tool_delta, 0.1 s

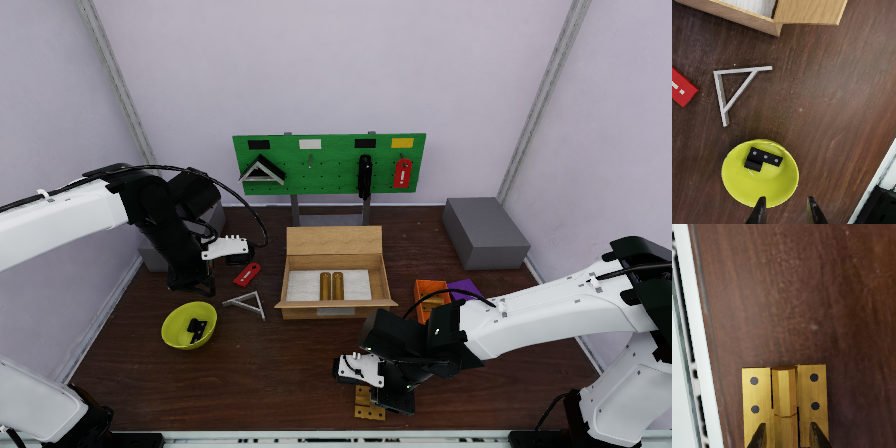R 76 631 256, -35 94 4, 14 1 99, 25. L -243 476 389, 16 98 8, 33 2 -94, 24. Camera 664, 0 63 77, 100 0 0

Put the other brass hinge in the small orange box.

R500499509501501497499 L500500500500500500501
